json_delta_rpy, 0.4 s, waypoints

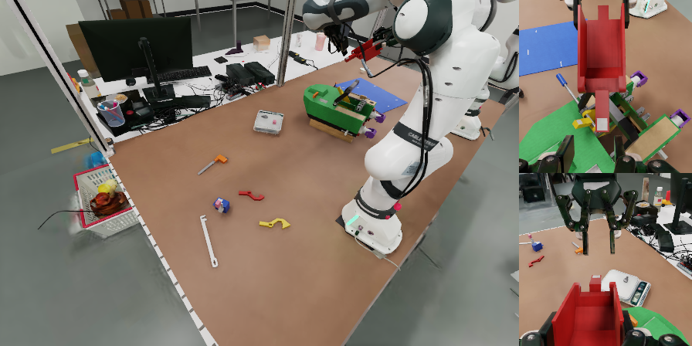R 433 26 427, 34 82 -46, 92 -39 -3, 57. L 500 168 408, -26 -61 -74, -92 39 0, 40. Camera -50 1170 752, 47 -48 -74, -66 -75 7

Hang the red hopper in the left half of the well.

{"right": {"position": {"x": 0.6, "y": 0.8, "z": -3.4}, "rotation": {"roll": -1.0, "pitch": -1.1, "yaw": 0.3}, "grip": 0.19}, "left": {"position": {"x": -0.3, "y": -0.6, "z": 0.2}}}
